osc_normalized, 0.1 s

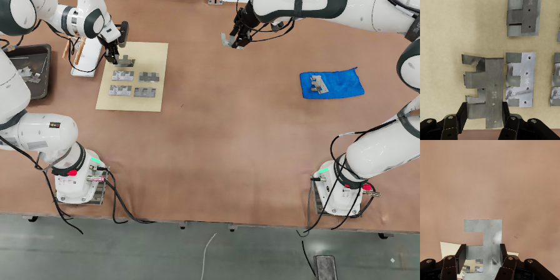R 449 -73 285, 1 39 -92, -99 -14 -7, 51. L 518 466 60, -4 2 -100, -100 -2 4, 51. Camera -285 1 1067, 37 0 -93, 4 -100 2

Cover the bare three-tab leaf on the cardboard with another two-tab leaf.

[-0.001, 0.049, 0.014, 0.009, 0.011, -0.019, 0.28, -0.001, -0.001, -0.024, 0.000, 0.000, 0.000, 0.29]
